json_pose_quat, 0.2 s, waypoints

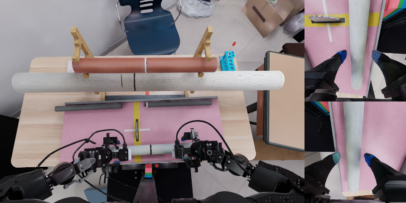R 148 -158 99, 7 30 -95, 100 2 8, 67. L 140 132 101, 9 -30 -95, -100 -2 -9, 67. Camera 145 -3 833, 29 -3 -96, -3 -100 2
{"right": {"position": [0.148, -0.158, 0.099], "rotation": [0.080, -0.687, -0.710, -0.132], "gripper": 0.067}, "left": {"position": [0.140, 0.132, 0.101], "rotation": [0.074, 0.702, -0.695, 0.138], "gripper": 0.067}}

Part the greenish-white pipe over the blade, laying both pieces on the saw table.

{"right": {"position": [0.148, -0.156, 0.091], "rotation": [0.075, -0.686, -0.711, -0.137], "gripper": 0.068}, "left": {"position": [0.142, 0.131, 0.093], "rotation": [0.072, 0.704, -0.693, 0.138], "gripper": 0.068}}
